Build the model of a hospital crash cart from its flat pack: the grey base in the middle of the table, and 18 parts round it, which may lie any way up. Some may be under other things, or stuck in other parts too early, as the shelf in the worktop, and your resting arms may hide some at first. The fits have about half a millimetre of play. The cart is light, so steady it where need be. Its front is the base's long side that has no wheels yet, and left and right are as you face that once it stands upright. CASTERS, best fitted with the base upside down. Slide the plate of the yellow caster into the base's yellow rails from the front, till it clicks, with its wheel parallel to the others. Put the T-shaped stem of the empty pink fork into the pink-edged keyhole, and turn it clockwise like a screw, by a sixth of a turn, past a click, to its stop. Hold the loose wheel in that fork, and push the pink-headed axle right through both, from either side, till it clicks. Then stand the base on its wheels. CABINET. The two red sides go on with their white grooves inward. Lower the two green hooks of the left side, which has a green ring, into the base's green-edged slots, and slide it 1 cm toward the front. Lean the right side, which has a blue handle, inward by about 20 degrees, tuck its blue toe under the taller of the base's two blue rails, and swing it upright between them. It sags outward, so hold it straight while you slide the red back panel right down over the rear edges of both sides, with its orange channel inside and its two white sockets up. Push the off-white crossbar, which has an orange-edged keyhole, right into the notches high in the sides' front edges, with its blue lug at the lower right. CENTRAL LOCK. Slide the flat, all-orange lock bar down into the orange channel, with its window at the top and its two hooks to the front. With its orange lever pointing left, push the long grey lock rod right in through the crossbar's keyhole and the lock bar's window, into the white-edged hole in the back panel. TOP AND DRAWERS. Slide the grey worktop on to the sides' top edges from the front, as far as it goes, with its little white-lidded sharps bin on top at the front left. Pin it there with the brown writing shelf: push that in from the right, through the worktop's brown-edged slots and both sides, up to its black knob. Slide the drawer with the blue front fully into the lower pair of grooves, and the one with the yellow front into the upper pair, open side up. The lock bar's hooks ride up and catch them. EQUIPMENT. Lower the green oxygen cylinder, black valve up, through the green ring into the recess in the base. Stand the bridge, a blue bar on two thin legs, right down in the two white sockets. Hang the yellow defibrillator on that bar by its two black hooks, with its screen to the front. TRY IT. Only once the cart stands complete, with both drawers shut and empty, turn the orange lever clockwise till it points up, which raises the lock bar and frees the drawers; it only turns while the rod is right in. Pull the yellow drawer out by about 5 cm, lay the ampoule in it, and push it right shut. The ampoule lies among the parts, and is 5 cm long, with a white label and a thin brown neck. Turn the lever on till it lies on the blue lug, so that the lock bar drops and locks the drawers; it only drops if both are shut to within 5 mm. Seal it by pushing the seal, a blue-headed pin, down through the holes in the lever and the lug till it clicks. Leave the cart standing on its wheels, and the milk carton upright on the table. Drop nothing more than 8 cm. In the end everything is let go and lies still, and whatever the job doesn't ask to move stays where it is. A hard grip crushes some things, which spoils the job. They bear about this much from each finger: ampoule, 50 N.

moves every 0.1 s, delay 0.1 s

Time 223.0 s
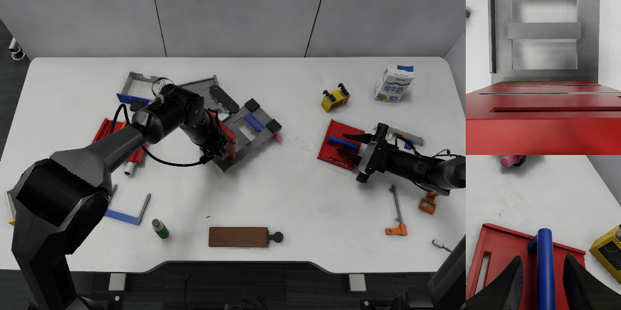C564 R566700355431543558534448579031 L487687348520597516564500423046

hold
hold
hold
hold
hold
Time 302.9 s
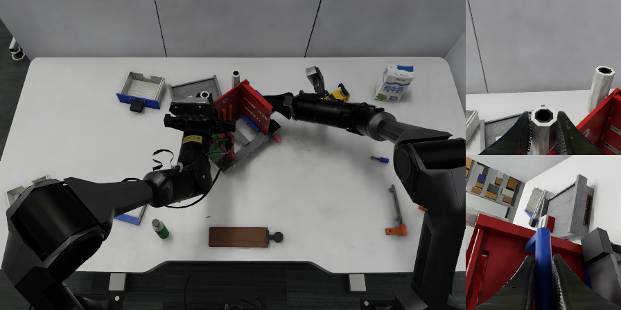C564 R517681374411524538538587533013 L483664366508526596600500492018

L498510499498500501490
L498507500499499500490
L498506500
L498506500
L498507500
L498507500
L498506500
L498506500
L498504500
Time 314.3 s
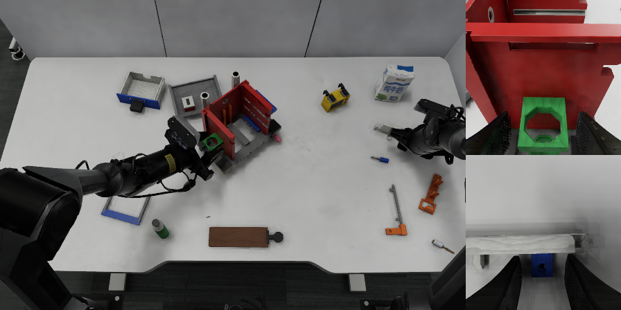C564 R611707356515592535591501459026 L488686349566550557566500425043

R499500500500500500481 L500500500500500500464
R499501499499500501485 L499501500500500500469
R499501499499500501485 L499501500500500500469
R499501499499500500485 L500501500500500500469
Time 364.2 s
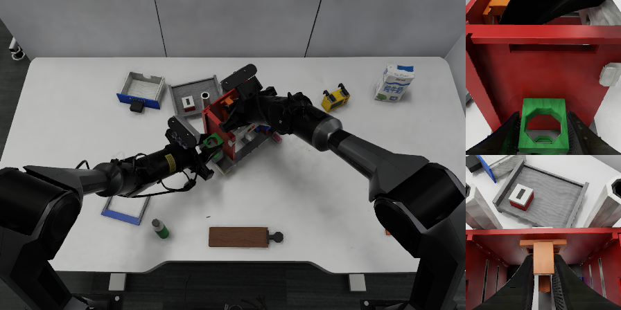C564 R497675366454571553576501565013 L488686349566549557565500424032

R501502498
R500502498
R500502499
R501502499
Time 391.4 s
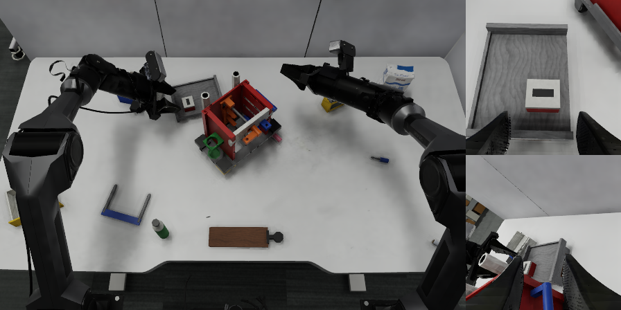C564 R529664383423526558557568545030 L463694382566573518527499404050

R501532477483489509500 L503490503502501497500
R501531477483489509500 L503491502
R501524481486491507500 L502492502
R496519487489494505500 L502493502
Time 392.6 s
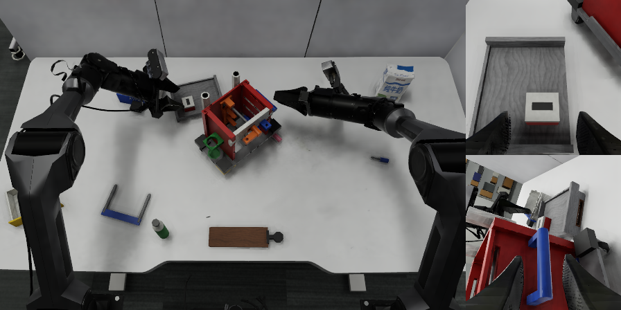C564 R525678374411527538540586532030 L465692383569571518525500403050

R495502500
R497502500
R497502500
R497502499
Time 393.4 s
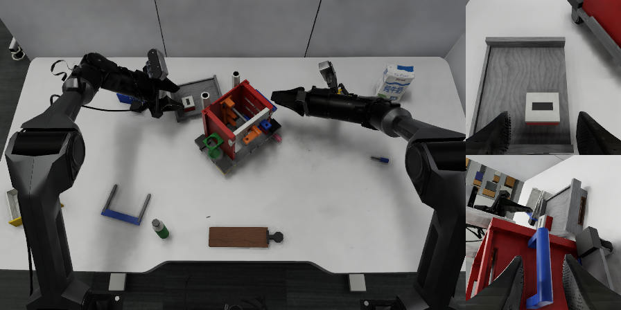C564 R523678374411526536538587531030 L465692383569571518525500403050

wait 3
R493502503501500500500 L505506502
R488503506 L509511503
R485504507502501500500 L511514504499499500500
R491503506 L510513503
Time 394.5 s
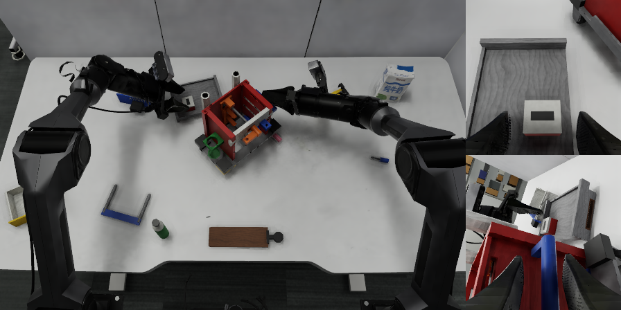C564 R517679376410525536537587533030 L468695384569571517525500403050

R494504506 L509512504
R494504507501502499500 L509512504
R496503506 L507510503
R499503505 L504508503
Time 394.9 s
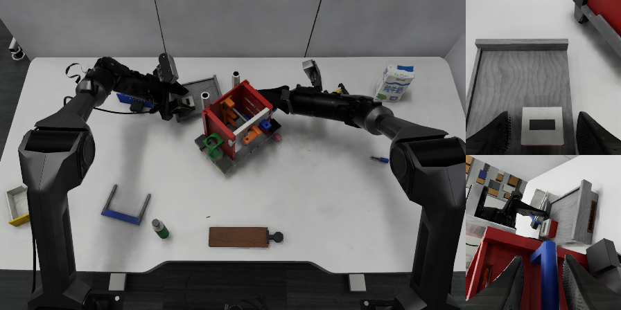C564 R515680377410525536537587534030 L470697384569571517525500403050

R501502504 L503506502
R502502504 L502505502
R502502504 L502505502
R502502504 L502505502
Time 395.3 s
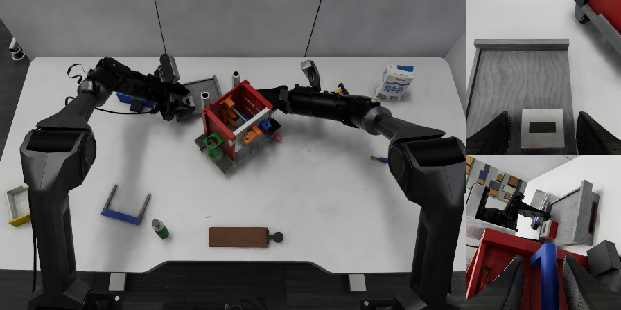C564 R514680377410524536537587534030 L470698385569571517525500403050

R502502503 L502504501
R501501502500501500471 L502502501499498500460
R501500501500500500471 L501501500500499500460
R501500500500500500485 L500501500500499500464
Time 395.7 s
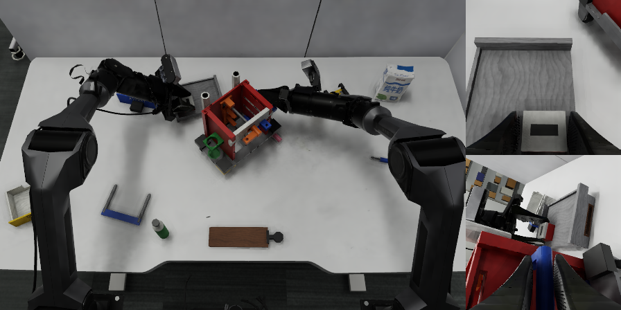C564 R514681378411525537538586533014 L471699385568571518526499403034

R500500500500500500489 L499501499500500500469
R500500500500500500489 L499501499500500500469
R500500500500500500489 L499501499500500500470
hold
hold
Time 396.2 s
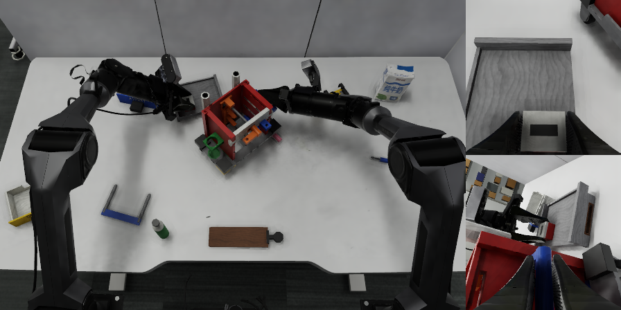C564 R514681378411525537538586533013 L471699385568571519527499404032

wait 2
L500495499
L500490499
L499484499
L499478499
L497471498499499501490
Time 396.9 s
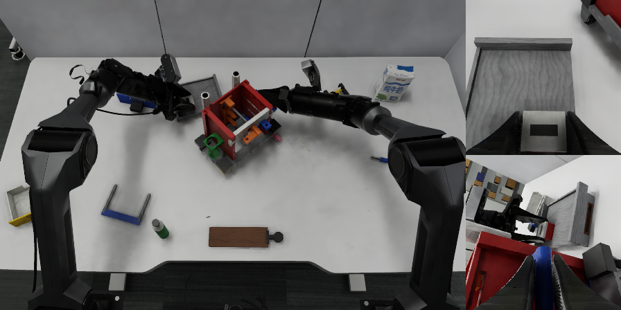C564 R514681378411525537538586533013 L471698385568571519528499404032

L495466499499498501490
L489462498497495502490
L484460498496492503490
L478458496494487504490
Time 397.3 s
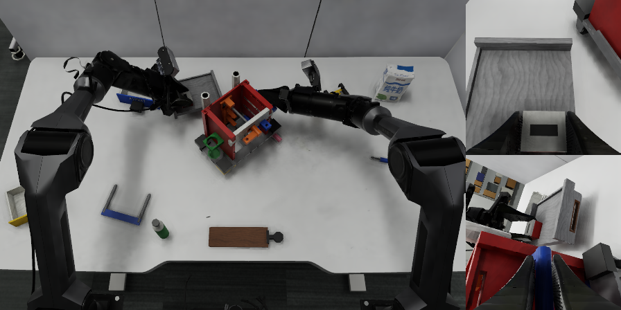C564 R514681378411525537538586533013 L470691384566573518531496405032

L473458495493484505490
L469459492491481505490
L468460490490480506490
L467461488491478506490
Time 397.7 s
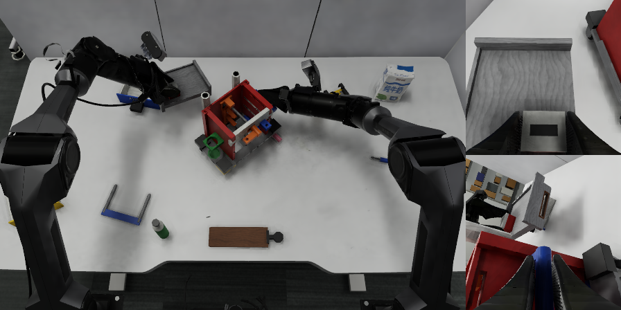C564 R514681378411525537538586533013 L462679383559577523548490413032

L466461486491477505490
L466462485493476505490
L466463485493476505490
L470462484495476505490
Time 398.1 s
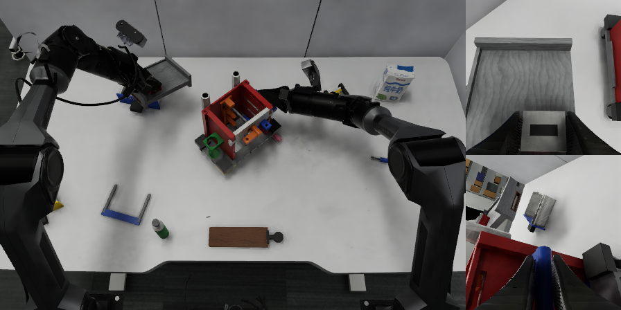C564 R514681378411525537538586533013 L452668379548583529569486429032

L473461482496476505490
L482457478499476505490
L490452476502476506490
L511449475508482506490
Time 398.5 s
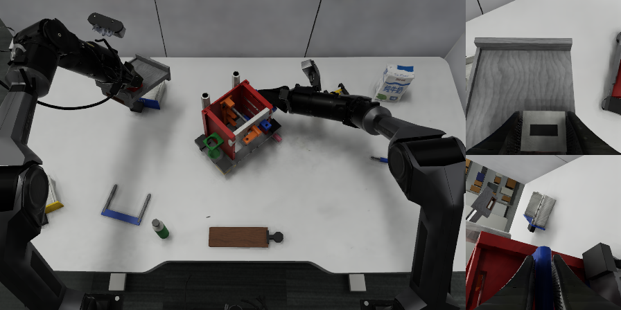C564 R514681378411525537538586533013 L444657372535587535585486450032

L529448476514489506490
L537456481516497504490
L538464486515502503490
L535470490514505502490
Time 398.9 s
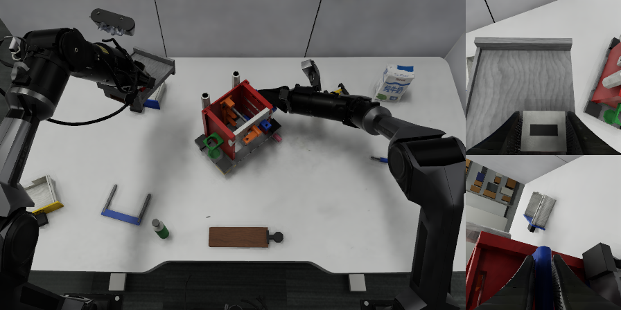C564 R514681378411525537538586533013 L452645364526585545591495458032

L523477495511503501490
L524477494511505501490
L528477492512507500490
L535475489513509500490
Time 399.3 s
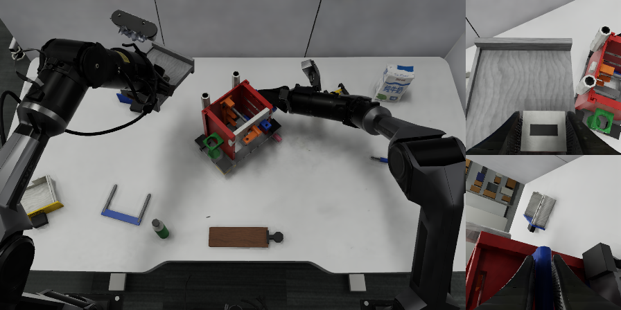C564 R514681378411525537538586533013 L464640360528581551587501451032

L526477493511506500490
L526477492511507500490
L528477490512508499490
L535476487513511499490
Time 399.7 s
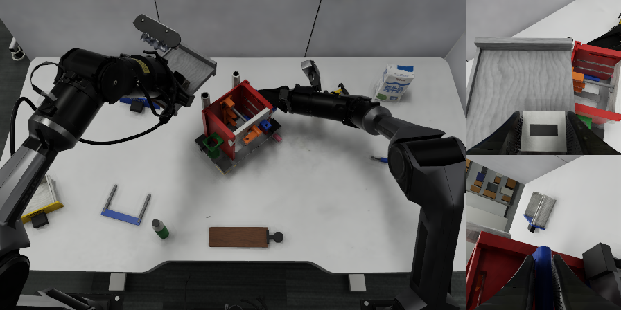C564 R514681378411525537538586533013 L474636355533577554582505442032

L526478491511508499490
L526478490511508499490
L528478487512510498490
L534476483513512498490
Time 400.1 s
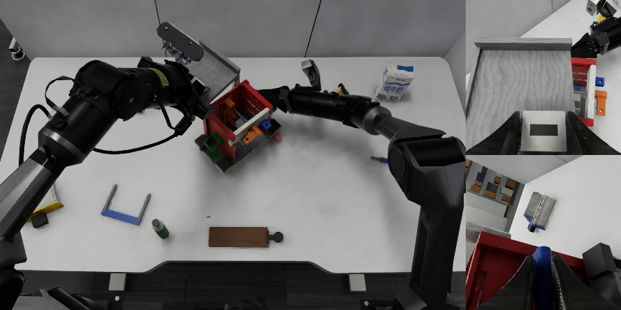C564 R514681378411525537538586533013 L484633350540573556575509434032

L524478488511508498490
L524478487511509498490
L526477484512510497490
L532476479513512497490
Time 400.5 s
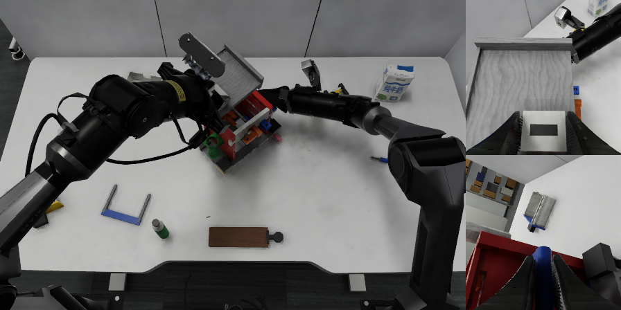C564 R514681378411525537538586533013 L493631344547569555567513427032

L524478485511509497490
L523478484511509497490
L525478480511510496490
L531476474512512496490
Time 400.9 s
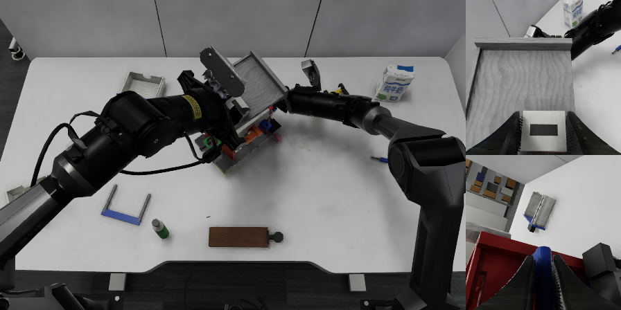C564 R514681378411525537538586533013 L502628337555564554558517421032

L523478482511509496490
L522478481510509495490
L523479478510510494490
L528478471511512494490
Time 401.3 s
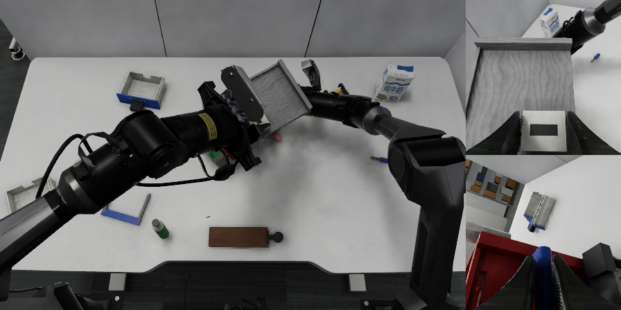C564 R514681378411525537538586533013 L511626329562559551549521416032

L521480479510509495490
L521482479509508494490
L523485476507509494490
L528486470507510493490
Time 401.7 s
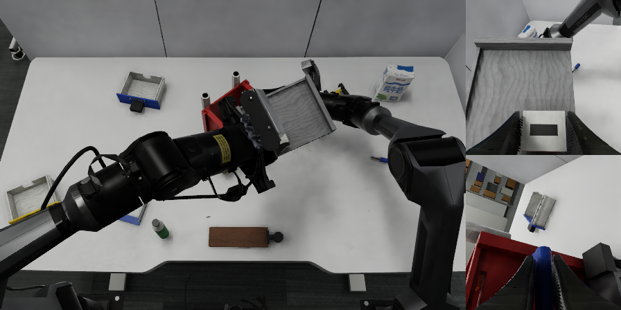C564 R514681378411525537538586533013 L518625320569555547540525412032

L521485478506507493490
L518499490501502494490
L517513499496498496490
L518519502495497497490
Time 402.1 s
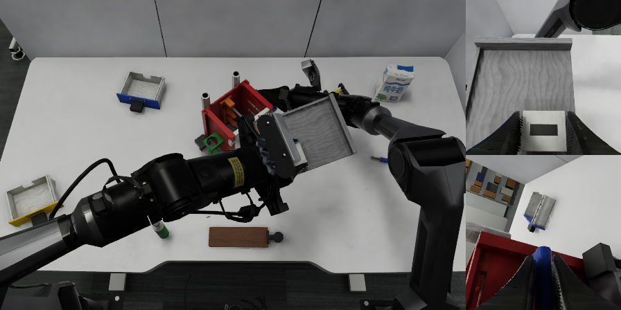C564 R514681378411525537538586533013 L524626313574552542534525409032

L512524512493494498490
L504524521493491499490
L499522527492489499490
L496523531492487499490
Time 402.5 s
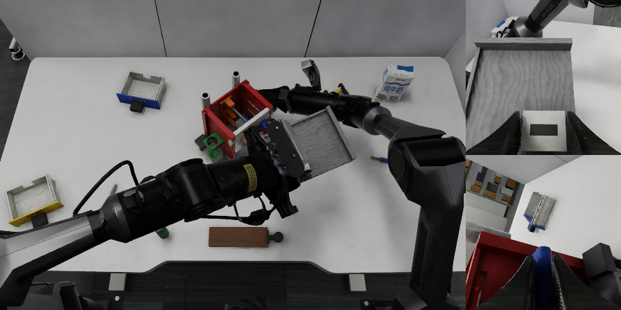C564 R514681378411525537538586533013 L527636314571557541539517409032

L494524532492487500490
L494523530493487500490
L492524529493487500490
L491524528493487500490
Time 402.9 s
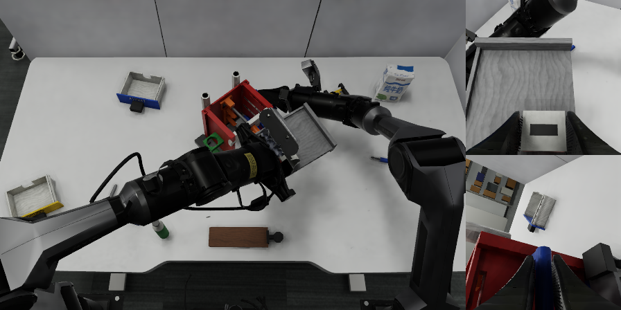C564 R514681378411525537538586533013 L524647323563564544551508415032

L491520525494489499490
L492516522496492499490
L494512520498494499490
L496508518498495498490
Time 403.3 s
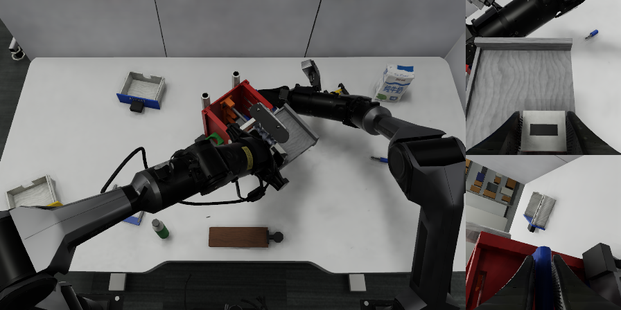C564 R514681378411525537538586533013 L520657330555570546562503421032

L497506515499495498490
L499501511500497497490
L500499510502498497490
L500498510502499498490
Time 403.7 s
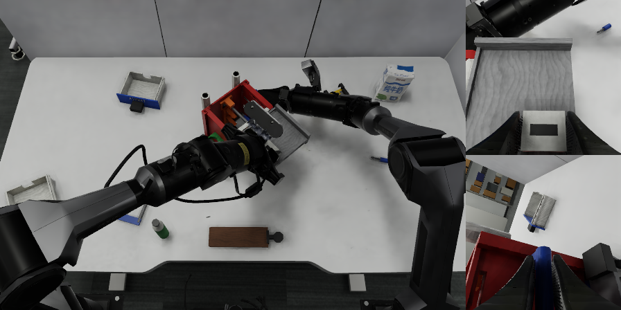C564 R514681378411525537538586533013 L518662333552572545566500425032

L499499511502499498490
L499499511503500498490
L499499511503500498490
L500499510503500498490
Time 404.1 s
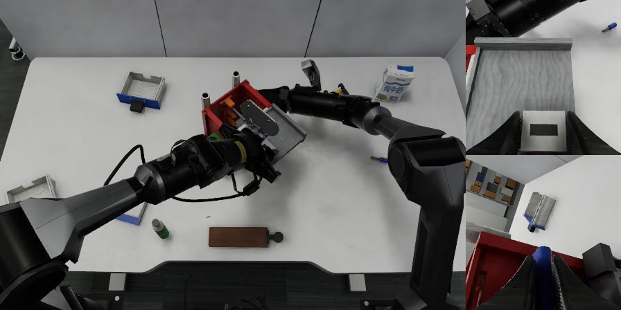C564 R514681378411525537538586533013 L516663335552572546566499425032

L500498509502500498490
L501496508
L501495508
L501495507502499498490
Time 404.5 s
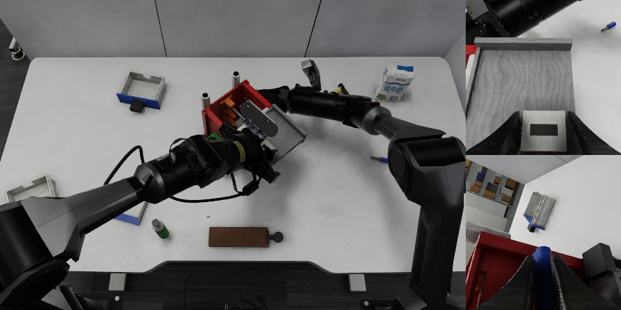C564 R514681378411525537538586533013 L516664335553572545565499424032

L501495507502499498490
L501495507502499498490
L501495507
L500495506
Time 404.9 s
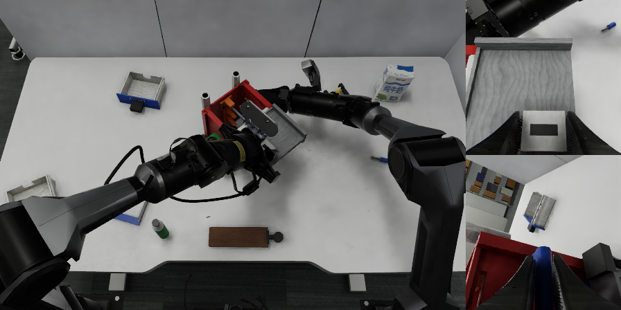C564 R514681378411525537538586533013 L517664335553571545565499424032

L500495506
L500495505
L500495505
L500495505
L500496504
L499496503
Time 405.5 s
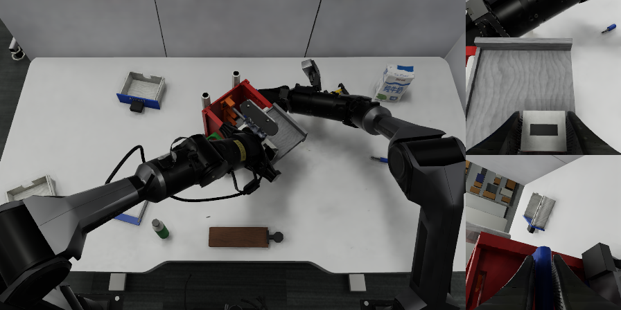C564 R515681378411525538538586533013 L517664336554571545566499425032

L499496503
L499496502
L499497504
L498497505
L497497506501499501490
L496498507
L495498508
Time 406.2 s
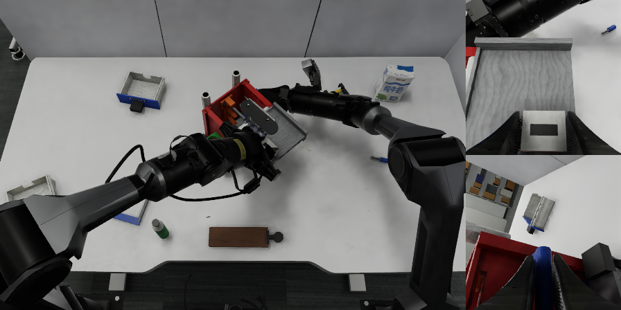C564 R515681379411525538539586533013 L517664336554571545566499425032

L495499508
L495499508
R500500498 L495499507
R500500498 L495498507
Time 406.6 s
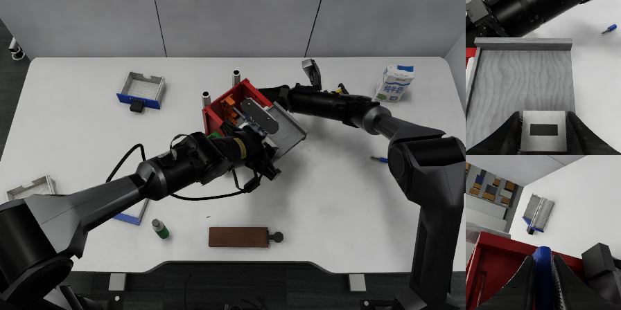C564 R515681379411525539539586533013 L517664336554571545565499424032

R499500498 L495499507
R499500497 L495499507
R499500497 L495499507
R499500498 L495498507
R499500497 L495499507
R499500497 L494498508
R499500498 L494498508
R499500497 L494498509
R499500497 L494498510
R499500497 L494498509
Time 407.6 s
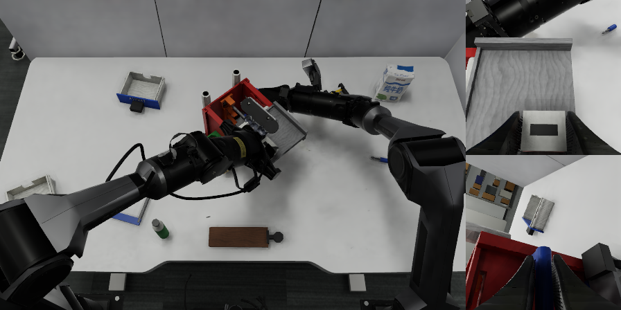C564 R515681379411525539539586533013 L517664336554571545565499424032

R499500497 L494498509
R499500497 L493498509
R499500497 L493498510
R499500497 L492498510
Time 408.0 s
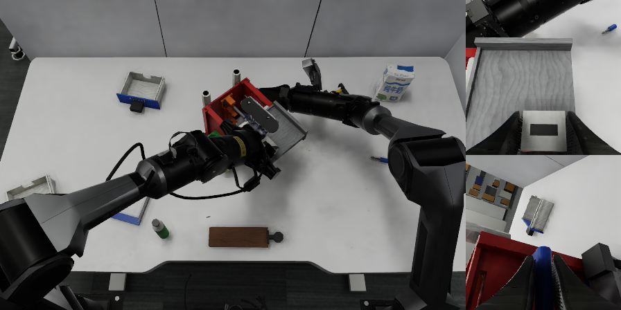C564 R515681379411525539539586532013 L517664337554571545565499424032

R499500496 L492498511
R499500496 L492497511
R499500496 L491496511
R499500496 L492498511
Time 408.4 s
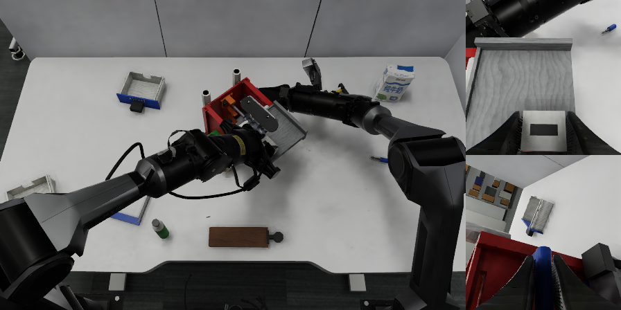C564 R515681379412525539539586532013 L517664337554572544565499424032

R498500496 L493499512
R498500495 L492500511
R498500495 L490500510
R499500495 L490499510
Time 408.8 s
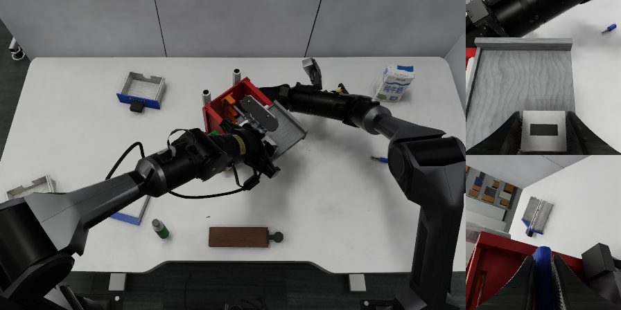C564 R515681380412525540539586532013 L517664337554572544564499423032

R498500495 L490497510502497500490
R498500495 L490497511501497500490
R498500495 L489498512501497500490
R498500495 L489498513
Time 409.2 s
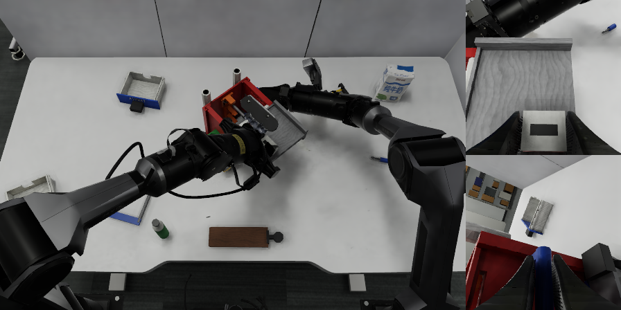C564 R515681380412525540539586532013 L517664337554572544564499423032

R498500495 L488498513501497500490
R498500495 L488499514501497500490
R498499495 L488499514501497500490
R498499495 L488499514501497500490
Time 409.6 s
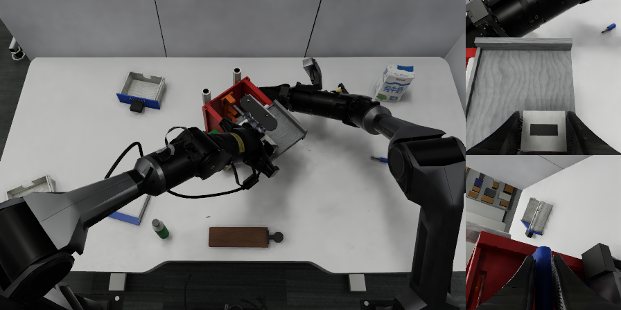C564 R515681380412525540539586532013 L517664337554572544563499423032

R498499494 L489499513501496500490
R498499494 L489499513501496500490
R498500494 L489499513501496500490
R498500494 L489499513501496500490
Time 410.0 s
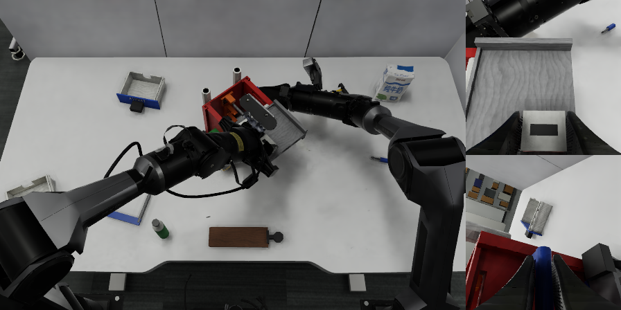C564 R515681380412525540539586531013 L517664338555571544563499422032

R498499494501497501490 L489499513501496500490
R498499494501497501490 L489499513501496500490
R497499494501497500490 L489499513501496500490
R497500493501497500490 L491499510501496500490
R497500493501497500490 L493499508501496500490
R498499494501497501490 L493499508501496500490
R498500494500497500490 L495499506501496500490
R498500494500497500490 L497499505501497500490
R497500493500497501490 L496498507500498499490
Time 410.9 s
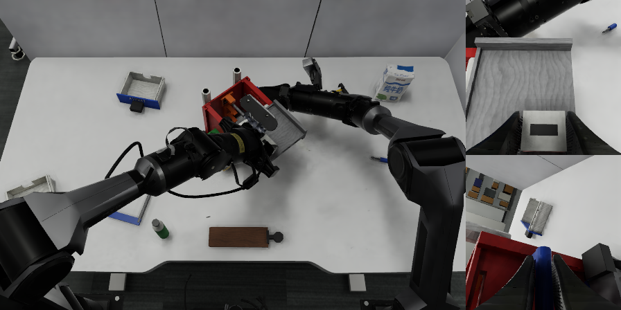C564 R515681380412525540539586532013 L517664337554572544564500423032

R498499494 L494497509500500499490
R498499494 L494497509
R498500493500497500490 L494497509
R497499493500497501490 L495498508
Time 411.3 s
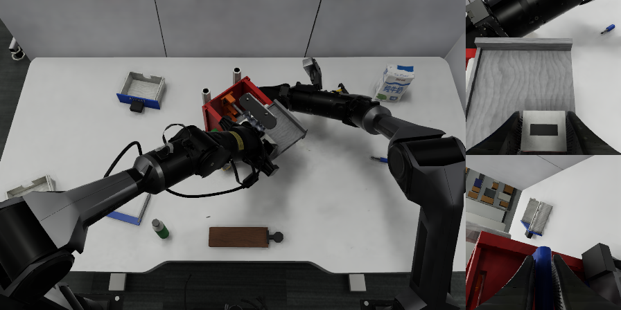C564 R515681380412525540539586532013 L517663338555572543563498423032

R497499493500497501490 L495499508
R498500493500497501490 L495498508
R498500494500497500490 L495498508
R498500493500497500490 L495499508
R497499493500497501490 L495499508
R497500493500497501490 L494498509
R498500494500497501490 L493498510501499499490
R498500494 L493499510
R498499493500497501490 L493499509
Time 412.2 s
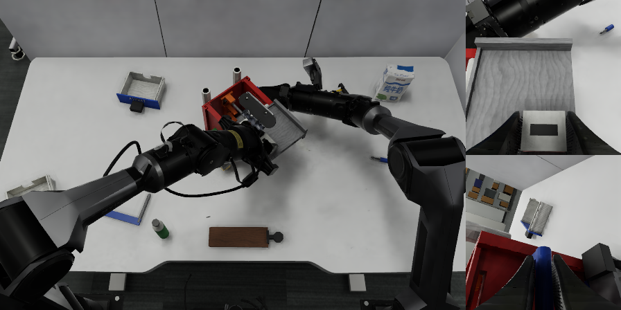C564 R515681380412525540539586532013 L516663338556572542563497422032

R497499493500497500490 L493499510
R497499493500497500490 L492499510
R498500493500497501490 L492499511
R498500493500497501490 L491499511502498500490
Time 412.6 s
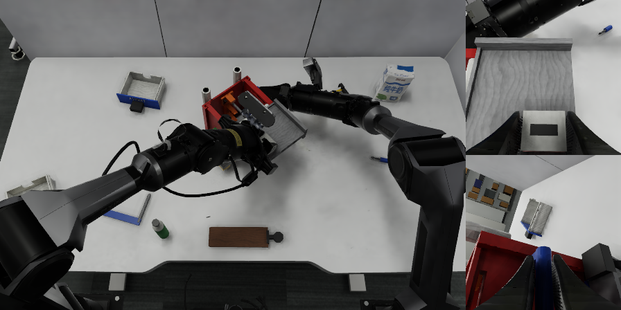C564 R515681380412525541539586532013 L516663338556571542562496422032

R497499493500497500490 L492500512502498501490
R497499493500497500490 L493500513502497501490
R497499493500497501490 L491501512502497501490
R497500493500497500490 L490501511503497500490
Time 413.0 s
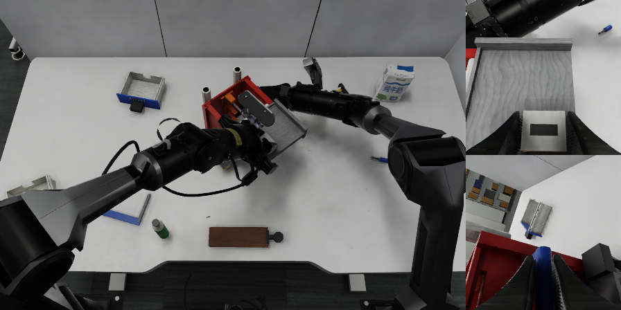C564 R515681380412525541539586531013 L516663338556572541562496422032

R497500493501497500490 L490499510502497500490
R497500493500497500490 L489498510502497500490
R497499492501496500490 L490497511502497500490
R497499493501497500490 L491496512502497500490
R497499493500497500490 L492498513502497500490
R497500492500496500490 L492499514502497500490
R497500492500496500490 L491499514502497500490
R497499493501497501490 L490499514502497500490
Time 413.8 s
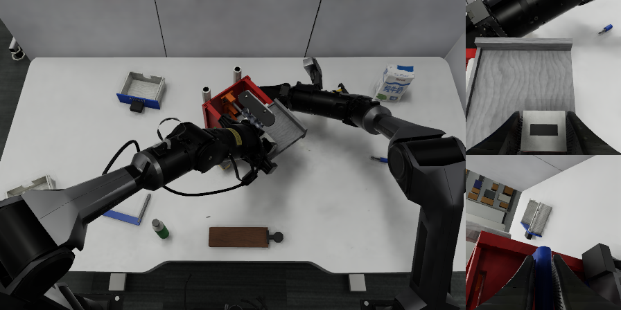C564 R515681380412525541539586531013 L516663338556572541562497422032

R497499493501497501490 L490499515502497500490
R497499492501496500490 L489499515502497500490
R497500492501496500490 L488499515502497500490
R497500492501496500490 L487499515502497500490
